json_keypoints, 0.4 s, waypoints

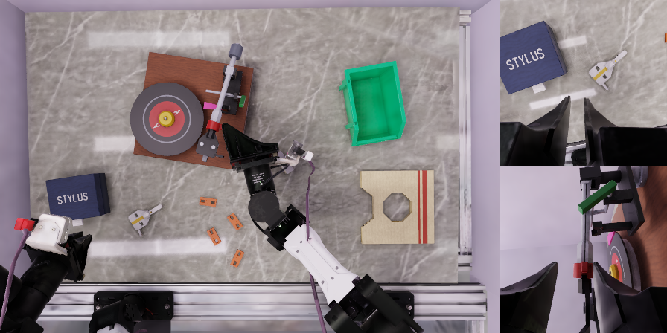R 433 48 150, 97 23 -9, -10 5 -99, 40. L 216 344 192, 62 -13 -77, -21 -98 0, 14. Camera 359 1 856, 0 1 -100, 0 -100 -1
{"right": {"points": [317.2, 20.0, 161.2, 436.5, 46.5, 180.0, 430.4, 49.5, 120.9]}, "left": {"points": [140.7, 359.9, 284.3, 212.1, 327.1, 192.0, 219.2, 360.7, 191.9]}}

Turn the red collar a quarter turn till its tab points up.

{"right": {"points": [319.4, 20.9, 152.7, 439.3, 45.2, 171.1, 432.7, 48.5, 111.5]}, "left": {"points": [140.6, 360.2, 284.2, 212.1, 326.9, 192.0, 219.3, 360.8, 192.0]}}
